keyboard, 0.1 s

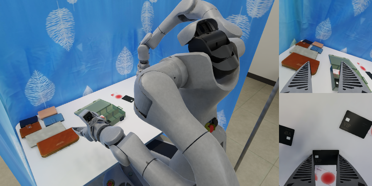R 30 739 1112, 1 99 10, -98 -1 18, 74. L -265 597 638, -59 40 70, 65 -29 70, 94. Camera 756, 0 56 83, 100 0 0

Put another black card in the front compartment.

R> r1 w1 z12
